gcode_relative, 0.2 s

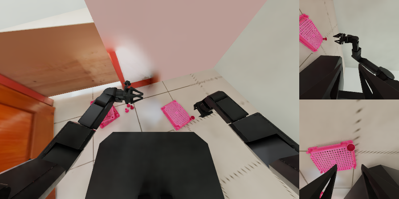R 454 -346 165, -1 1 -100, -94 -35 1, 57. L 479 73 360, 0 -100 -9, 0 -9 100, 39. Base. Camera 220 25 769, 50 0 -87, 0 -100 0

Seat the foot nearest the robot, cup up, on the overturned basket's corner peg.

T1 G91 G1 X-2.1 Y0.6 Z-1.1 A0.1 B0.2 C0.1 S58.3
T2 G91 G1 X0.0 Y0.0 Z0.0 A0.0 B0.0 C0.0 S40.1
